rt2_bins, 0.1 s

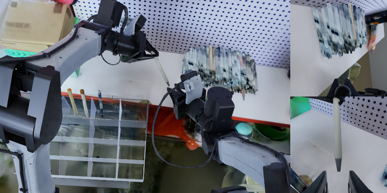R 338 -117 101, 79 50 -35, 53 -85 -1, 25. L 439 -54 145, 14 -84 -53, -23 -55 81, 8. Camera -2 1 701, 46 -4 -89, -1 -100 4

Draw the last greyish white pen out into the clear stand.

0 127 122 129 127 130 123 188 126 131 131 133 123 128 255
